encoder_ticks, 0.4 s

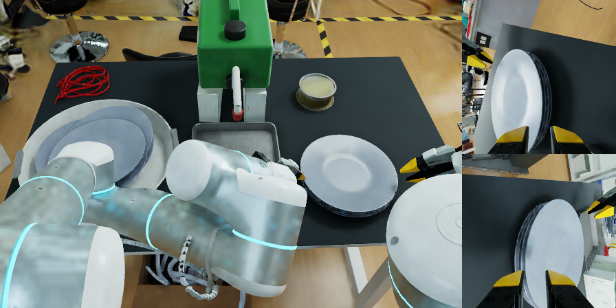R joints -112 92 -55 107 -12 38 -124, 609 -417 78, 12 70 -70, 24 67 71, 24. L joints 8 37 88 131 -18 170 122, 585 -142 85, 33 -65 -69, -38 58 -72, 24. Camera 57 38 845, 63 -2 -78, -2 -100 1
777,3093,1425,3267,1911,2485,643,24,2137,2464,3052,3542,1841,3980,3431,24

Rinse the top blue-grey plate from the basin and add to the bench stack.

814,3121,1433,3258,1941,2439,613,24,2258,2552,2999,3571,1978,3888,3446,24
